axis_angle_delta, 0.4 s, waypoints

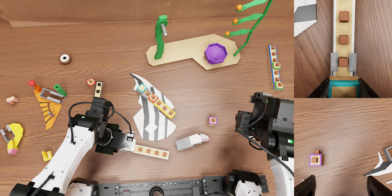R 212 -295 175, 48 -9 -87, -18 -98 0, 57. L 169 147 70, -9 -31 -95, -97 25 1, 31. Camera 44 46 888, 34 -2 -94, -6 -100 0

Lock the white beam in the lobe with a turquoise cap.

right position: 0.0 0.0 0.0; gripper: 5.7
left position: 0.1 0.6 -1.2; rotation: 0.98 0.05 -0.17 1.1; gripper: 0.0
